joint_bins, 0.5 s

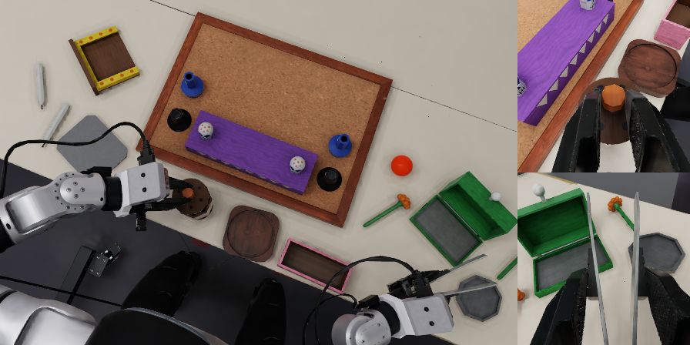R joints 11 -31 -1 -39 56 15 -67, 243 -311 85, 67 -64 -37, -73 -67 -16, 40. L joints 0 88 -9 -38 -64 20 -22, 228 111 114, 40 -71 -58, -87 -50 0, 17. Camera 147 -46 849, 21 8 -97, 37 -93 0

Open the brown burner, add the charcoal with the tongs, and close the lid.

116 133 132 149 117 132 109 115 128 128 128 128 128 128 128 0
